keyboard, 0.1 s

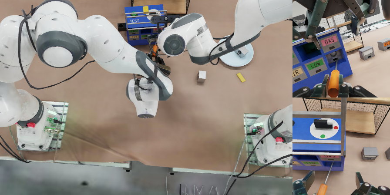R 76 927 632, -3 77 64, 100 -3 8, 78. L 38 993 586, 11 18 98, 94 29 -16, 17. Camera 1061, 0 94 34, 100 0 0

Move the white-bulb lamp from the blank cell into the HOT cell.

R> f7 w4 L> d1 s7 x17
